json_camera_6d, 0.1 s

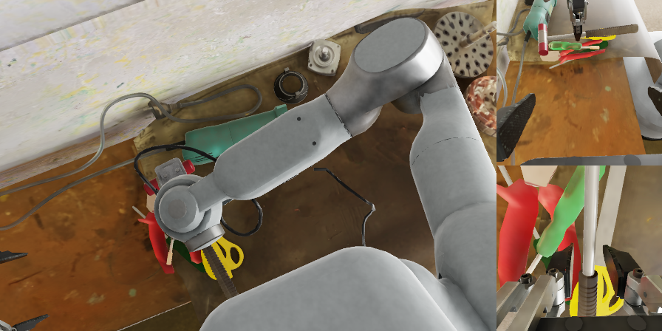R -101 107 1249, -2 18 98, 87 -48 10, 31. L -335 190 1086, 72 -16 68, 39 90 -19, 100. Camera 1292, 0 -21 -98
{"right": {"position": [-0.101, 0.107, 1.249], "rotation": [-0.490, -0.860, 0.143, 0.872, -0.479, 0.105], "gripper": 0.031}, "left": {"position": [-0.335, 0.190, 1.086], "rotation": [0.579, -0.402, -0.710, 0.387, 0.901, -0.194], "gripper": 0.100}}

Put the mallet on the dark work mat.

{"right": {"position": [-0.100, 0.109, 1.255], "rotation": [-0.491, -0.858, 0.148, 0.871, -0.480, 0.106], "gripper": 0.027}, "left": {"position": [-0.335, 0.190, 1.086], "rotation": [0.578, -0.403, -0.709, 0.388, 0.901, -0.196], "gripper": 0.100}}
